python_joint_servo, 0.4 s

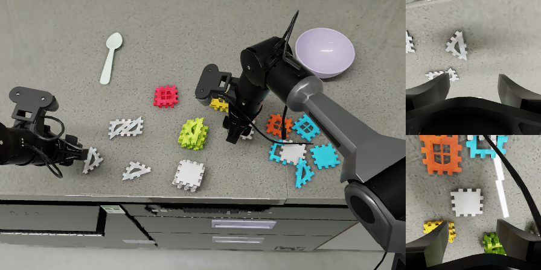R joints 31 116 -100 4 70 -40, 371 -54 63, 3 16 -99, -95 32 2, 65. L joints 3 73 -49 -7 47 18, 288 299 90, 43 -13 -89, 20 98 -5, 62. Camera 4 -5 715, 45 4 -89, 2 -100 -3
right.servo_j([0.544, 2.032, -1.749, 0.078, 1.218, -0.703])
right.gripper.move(0.065)
left.servo_j([0.060, 1.277, -0.851, -0.129, 0.820, 0.306])
left.gripper.move(0.062)

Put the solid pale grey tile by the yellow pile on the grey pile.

right.servo_j([0.529, 2.114, -1.782, 0.077, 1.215, -0.727])
right.gripper.move(0.066)
